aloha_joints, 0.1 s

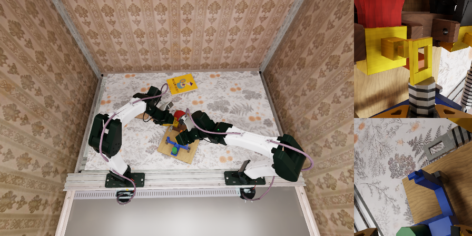R joints 53 76 47 -15 -20 22, 178 18 151, 14 74 -66, 67 -56 -49, 47. L joints -25 99 71 -51 42 -14, 265 61 126, -16 -66 -73, -20 -71 68, 14. Camera -169 16 958, 49 2 -87, -1 -100 -3
[-0.439, 1.732, 1.240, -0.888, 0.725, -0.239, 0.15, 0.920, 1.323, 0.816, -0.254, -0.342, 0.389, 0.51]

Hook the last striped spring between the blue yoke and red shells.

[-0.438, 1.734, 1.243, -0.891, 0.744, -0.223, 0.00, 0.920, 1.323, 0.817, -0.255, -0.342, 0.388, 0.51]
